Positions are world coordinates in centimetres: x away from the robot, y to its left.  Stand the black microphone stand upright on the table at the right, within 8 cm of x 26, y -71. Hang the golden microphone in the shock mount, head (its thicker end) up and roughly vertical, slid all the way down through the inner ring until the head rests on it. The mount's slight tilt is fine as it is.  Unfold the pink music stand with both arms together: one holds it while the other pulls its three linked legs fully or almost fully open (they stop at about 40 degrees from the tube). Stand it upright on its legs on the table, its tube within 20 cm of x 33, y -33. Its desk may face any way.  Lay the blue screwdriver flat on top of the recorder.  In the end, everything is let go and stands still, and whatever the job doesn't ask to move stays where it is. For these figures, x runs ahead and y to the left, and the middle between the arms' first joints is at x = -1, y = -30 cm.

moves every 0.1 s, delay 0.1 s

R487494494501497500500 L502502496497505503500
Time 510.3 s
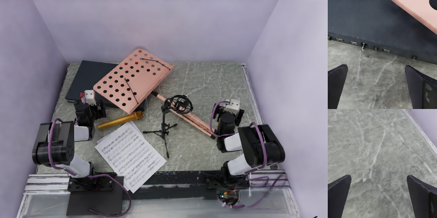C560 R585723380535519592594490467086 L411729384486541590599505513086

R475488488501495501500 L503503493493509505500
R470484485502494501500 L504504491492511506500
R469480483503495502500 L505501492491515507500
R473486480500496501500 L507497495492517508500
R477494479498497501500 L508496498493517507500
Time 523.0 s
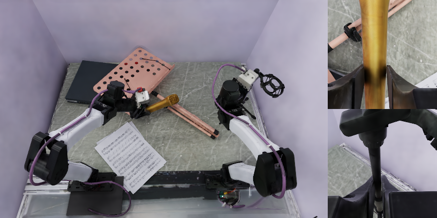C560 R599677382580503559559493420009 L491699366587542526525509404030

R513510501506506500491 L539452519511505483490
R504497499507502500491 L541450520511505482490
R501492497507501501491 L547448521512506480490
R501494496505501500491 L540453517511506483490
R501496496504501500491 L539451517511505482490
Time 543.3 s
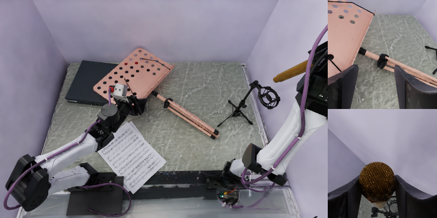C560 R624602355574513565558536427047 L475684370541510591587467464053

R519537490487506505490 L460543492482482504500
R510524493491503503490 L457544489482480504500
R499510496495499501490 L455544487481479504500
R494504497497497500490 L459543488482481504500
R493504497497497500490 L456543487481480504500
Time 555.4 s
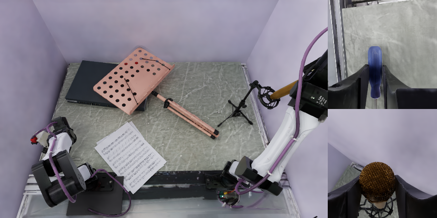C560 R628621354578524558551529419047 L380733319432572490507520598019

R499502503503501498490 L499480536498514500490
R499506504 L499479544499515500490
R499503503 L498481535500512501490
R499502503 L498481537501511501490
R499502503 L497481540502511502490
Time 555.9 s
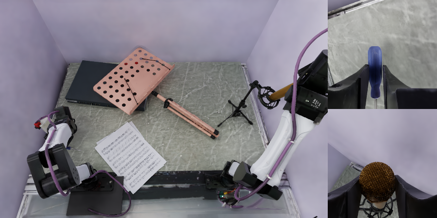C560 R628623355578522558551529419047 L381730330434575500523521595019

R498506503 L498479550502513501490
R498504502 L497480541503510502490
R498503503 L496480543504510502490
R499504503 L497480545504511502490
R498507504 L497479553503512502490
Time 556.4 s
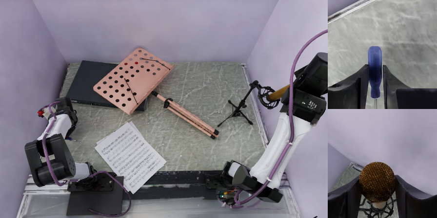C560 R627626355578522558551529419047 L381728344437577508536520591019

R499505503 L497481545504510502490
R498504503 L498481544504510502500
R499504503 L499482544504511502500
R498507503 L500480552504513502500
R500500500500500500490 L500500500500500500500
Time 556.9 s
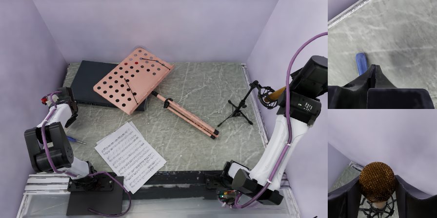C560 R626630356578522558551529419047 L381725359440578517548518586000

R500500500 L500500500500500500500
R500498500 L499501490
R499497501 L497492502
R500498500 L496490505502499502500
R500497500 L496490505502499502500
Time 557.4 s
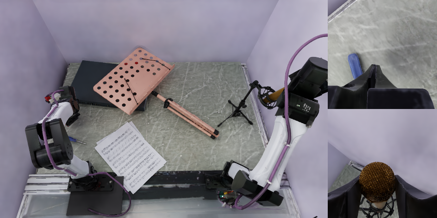C560 R626630356578522558551529419047 L383728358442579517550518585000

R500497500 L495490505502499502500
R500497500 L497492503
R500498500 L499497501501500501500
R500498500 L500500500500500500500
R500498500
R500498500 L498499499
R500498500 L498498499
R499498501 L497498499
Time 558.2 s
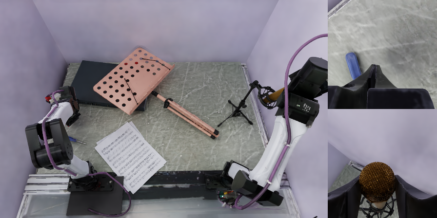C560 R626630356578522558551529419047 L384728358443581518551517584000

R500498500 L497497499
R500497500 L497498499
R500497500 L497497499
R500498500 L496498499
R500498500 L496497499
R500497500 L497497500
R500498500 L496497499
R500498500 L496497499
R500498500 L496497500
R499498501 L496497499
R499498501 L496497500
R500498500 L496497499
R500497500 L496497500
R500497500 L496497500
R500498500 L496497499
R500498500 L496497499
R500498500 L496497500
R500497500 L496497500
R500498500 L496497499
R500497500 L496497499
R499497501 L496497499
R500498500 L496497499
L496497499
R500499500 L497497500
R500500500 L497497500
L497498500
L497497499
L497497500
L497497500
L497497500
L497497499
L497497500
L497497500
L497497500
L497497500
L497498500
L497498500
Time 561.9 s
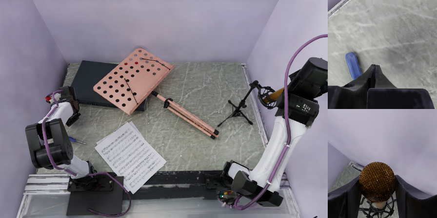C560 R626630356579521558552530420047 L384728358443580517551517584000

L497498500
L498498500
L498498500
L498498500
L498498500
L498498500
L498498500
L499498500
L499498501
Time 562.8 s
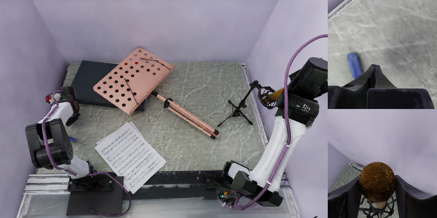C560 R626630356578521558552530420047 L383728358442580517550518585000

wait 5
R499503502 L502501491503496499538
R499505504 L504503482506492499538
R498511507 L506505472508489498532
R497513507 L508506467510487497500
R495520507 L507505470512486497500
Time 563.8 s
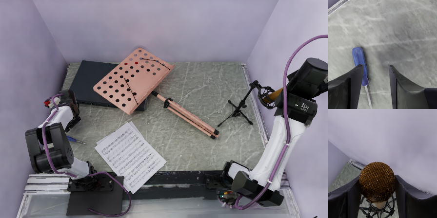C560 R625635359577524559553528420047 L384729351442580515544515588038

R494524505504503499490 L507506473512486497500
R494528505505504499490 L505510479511488497500
R494530505506505499490 L502513485509490497500
R498517503506505498490 L501511492507493497500
R498517503506505498490 L499513499505495497500
